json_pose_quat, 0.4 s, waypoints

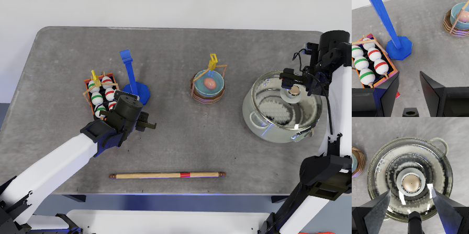R 418 -389 222, 30 -6 -95, -21 -98 0, 71. L 359 124 155, 68 -7 -73, -23 -97 -12, 36. Camera -6 -1 852, 45 -1 -89, 1 -100 2
{"right": {"position": [0.418, -0.389, 0.222], "rotation": [0.015, 0.982, -0.105, 0.154], "gripper": 0.071}, "left": {"position": [0.359, 0.124, 0.155], "rotation": [0.015, -0.922, 0.131, -0.365], "gripper": 0.036}}

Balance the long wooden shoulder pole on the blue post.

{"right": {"gripper": 0.072}, "left": {"position": [0.298, 0.035, 0.126], "rotation": [-0.037, -0.885, 0.365, -0.285]}}
